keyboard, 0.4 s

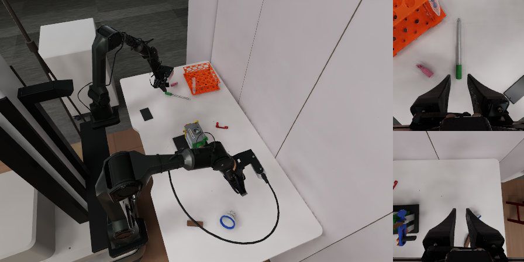R 150 758 394, 41 90 15, 34 0 -94, 21. L -175 908 1046, 29 95 -9, -29 -1 -96, 35. Camera 959, 0 78 63, 100 0 0

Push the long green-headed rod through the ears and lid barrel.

R> x1 L> d3 f14
